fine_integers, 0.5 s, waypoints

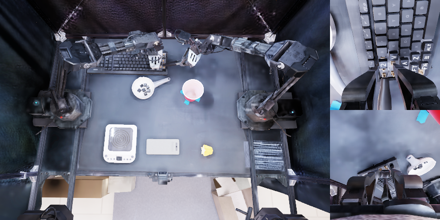R 229 -90 94, -3 57 -82, -91 33 26, 23. L 244 37 46, 1 1 -100, 100 -1 1, 21. Camera -254 -15 1004, 25 1 -97, 1 -100 -1
22943,-8979,9361,-14830,23077,7490,2311,24391,3673,4625,22306,22093,181,2107

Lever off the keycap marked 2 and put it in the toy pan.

23003,-9003,9365,-14790,23088,7481,0,23784,3716,4348,22441,22134,181,2200
